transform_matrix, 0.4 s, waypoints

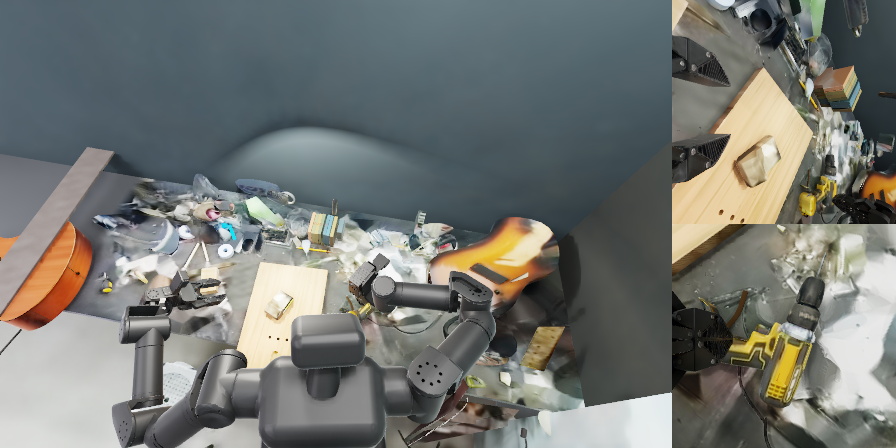R 363 -143 103, 5 -8 -100, -65 -76 3, 0. L 379 381 160, 43 -69 -58, -85 -53 1, 54. Camera -111 -6 1354, 55 -2 -83, 1 -100 3
right matrix: 0.758 -0.650 0.049 0.363 -0.646 -0.759 -0.077 -0.143 0.087 0.027 -0.996 0.103; gripper: 0.000
left matrix: 0.315 -0.847 0.428 0.379 -0.488 -0.531 -0.692 0.381 0.814 0.008 -0.581 0.160; gripper: 0.054

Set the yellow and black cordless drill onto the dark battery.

right matrix: 0.732 -0.680 0.050 0.367 -0.678 -0.733 -0.054 -0.147 0.073 0.005 -0.997 0.101; gripper: 0.023
left matrix: 0.308 -0.847 0.434 0.379 -0.491 -0.532 -0.690 0.381 0.815 -0.001 -0.579 0.160
